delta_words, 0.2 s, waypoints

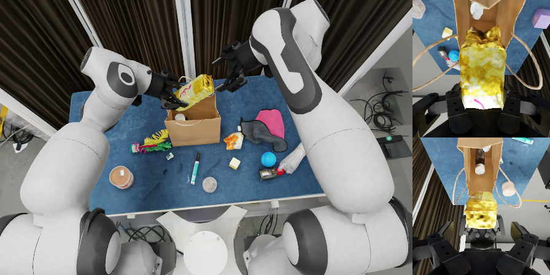R 25 707 473, -71 71 -5, 7 0 -100, 82. L -86 811 464, 70 71 6, -9 0 100, 50. Camera 1165, -1 93 36, 100 1 0

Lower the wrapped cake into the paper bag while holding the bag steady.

R left 22 down 24 tipaway 0 open 1 L tipaway 0 open 1
